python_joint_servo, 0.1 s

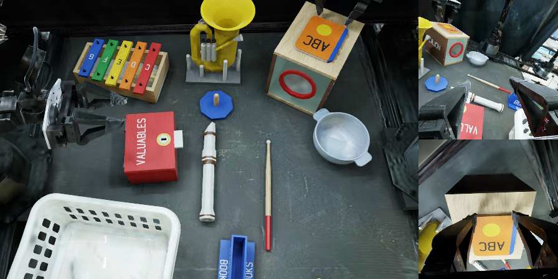R joints -56 1 10 -1 77 66, 296 -261 181, 3 -2 -100, -52 -86 0, 53. L joints 7 -45 76 2 -27 -25, 33 169 236, 10 -99 -7, -91 -11 41, 60. Camera -296 21 770, 45 -1 -89, -2 -100 -1
right.servo_j([-0.984, 0.026, 0.172, -0.019, 1.349, 1.157])
right.gripper.move(0.053)
left.servo_j([0.126, -0.790, 1.325, 0.038, -0.474, -0.440])
left.gripper.move(0.060)

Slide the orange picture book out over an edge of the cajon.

right.servo_j([-0.987, 0.024, 0.192, -0.024, 1.342, 1.163])
right.gripper.move(0.052)
